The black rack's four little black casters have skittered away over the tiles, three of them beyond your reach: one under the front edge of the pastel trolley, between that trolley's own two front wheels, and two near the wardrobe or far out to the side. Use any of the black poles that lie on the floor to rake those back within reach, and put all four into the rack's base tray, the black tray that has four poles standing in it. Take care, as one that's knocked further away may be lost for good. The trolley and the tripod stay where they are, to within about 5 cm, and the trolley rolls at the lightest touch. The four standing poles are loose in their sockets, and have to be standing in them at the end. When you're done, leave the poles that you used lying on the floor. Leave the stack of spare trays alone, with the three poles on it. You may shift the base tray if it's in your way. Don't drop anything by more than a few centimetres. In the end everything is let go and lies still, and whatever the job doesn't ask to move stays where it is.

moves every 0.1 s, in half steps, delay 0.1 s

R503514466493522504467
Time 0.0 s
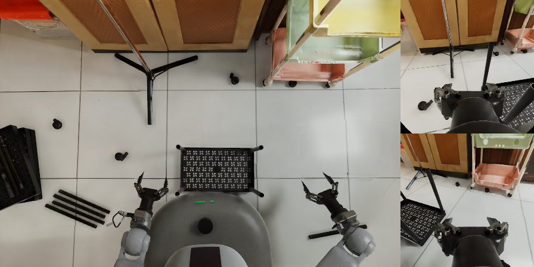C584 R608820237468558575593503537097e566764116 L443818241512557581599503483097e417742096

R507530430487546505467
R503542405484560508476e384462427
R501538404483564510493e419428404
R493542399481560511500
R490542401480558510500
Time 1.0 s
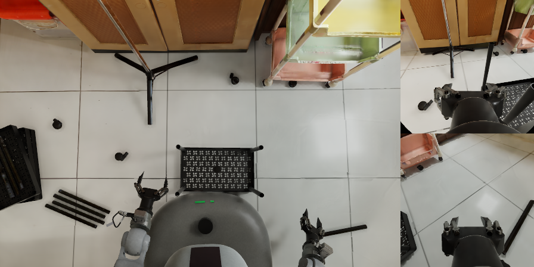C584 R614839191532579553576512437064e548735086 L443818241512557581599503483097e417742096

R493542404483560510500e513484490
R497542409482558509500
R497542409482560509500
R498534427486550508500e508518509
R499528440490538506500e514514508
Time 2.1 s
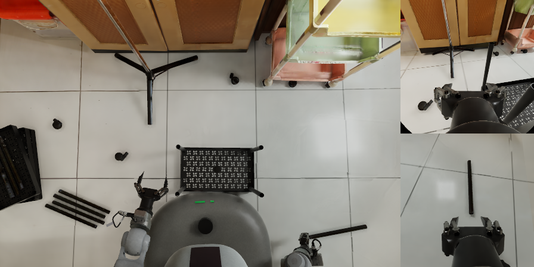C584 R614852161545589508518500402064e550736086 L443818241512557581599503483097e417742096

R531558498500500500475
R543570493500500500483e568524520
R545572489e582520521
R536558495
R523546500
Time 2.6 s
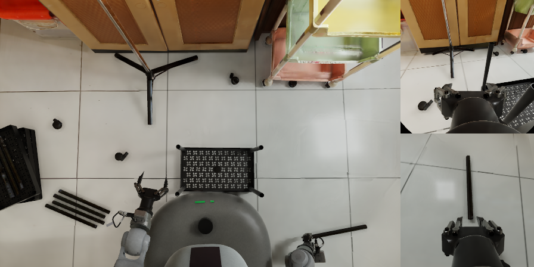C584 R622866161545589509518501402040e561741090 L443818241512557581599503483097e417742096

R517538501e550508517
R514534501e559504516
R512518500
R503506501
hold
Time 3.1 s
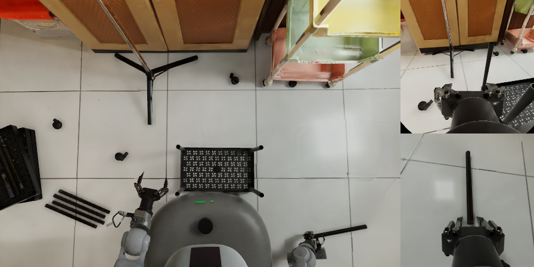C584 R626874161545589509518500402040e570743094 L443818241512557581599503483097e417742096

hold
hold
R498500501500500500460
R500500500500500500460
R500500500500500500472
R500500500500500500483
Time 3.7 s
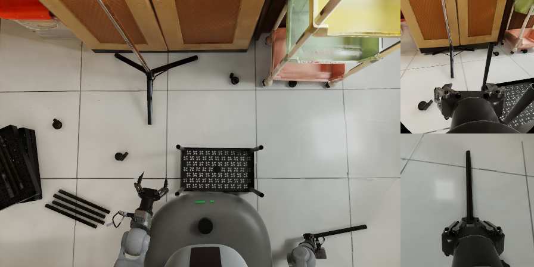C584 R625874161545589509519500402018e570742093 L443818241512557581599503483097e417742096

R500500500500500500483
R500500500500500500483
R501464502
R501428502
R513410529500486496490e542446477
R522412559498474492490e562454491
R530436596495458487490
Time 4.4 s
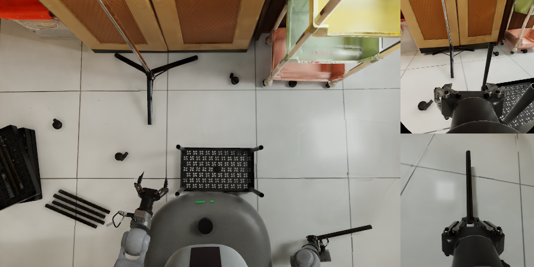C584 R627861163546589509524498403018e574736091 L443818241512557581599503483097e417742096

R533462618492448484490
R537476625492444484490
R540478621491444482490
R539480616491446482490e575506555
R534482619491446482490e571506560
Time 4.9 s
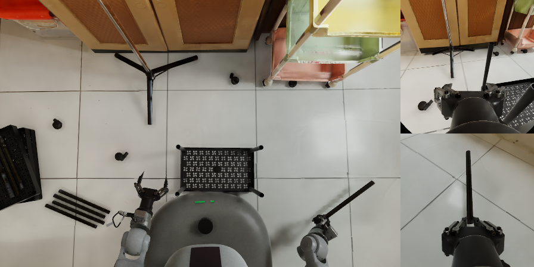C584 R636852192550583526563486424018e595735100 L443818241512557581599503483097e417742096

R533486618491446482490
R531492621490446483490
R527498619490448483490
R524502621491448482490e558504584
R516514616490450483490e545510587
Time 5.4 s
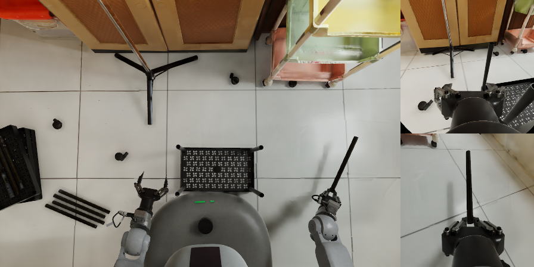C584 R642850223545578544588470463018e612736119 L443818241512557581599503483097e417742096

R513520616491452485490
R508528614491454485490
R505534609491456485490
R499538603491460485490
R500540598491462485490
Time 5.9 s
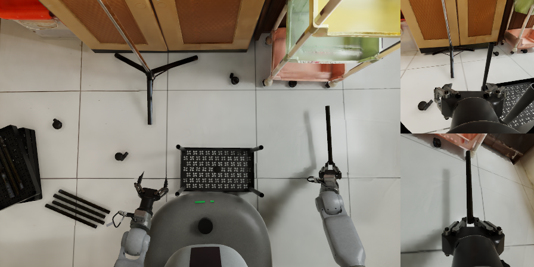C584 R643855255534576556590456504018e620740142 L443818241512557581599503483097e417742096

R500534577494470490490
R501528556493478492490
R502520522495488496490
R500508507
R499506494
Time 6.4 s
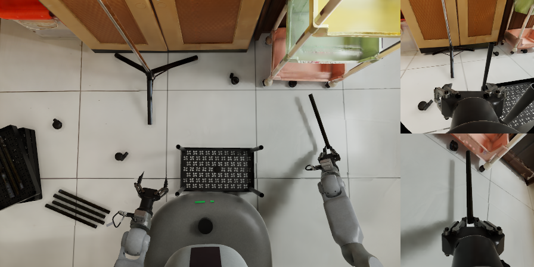C584 R643860271528576559583450524018e619745157 L443818241512557581599503483097e417742096

R496502498
R496502498
R496502498
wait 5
R502514534491498493490
R504528565483494487490
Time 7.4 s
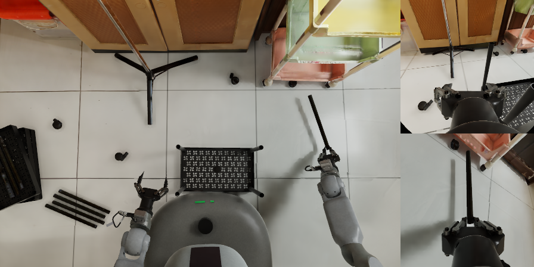C584 R643861271528576558583450526018e618746158 L443818241512557581599503483097e417742096

R491522587487496489490
R488524577489498493490
R475518575495498499490
R475512575
R473510572
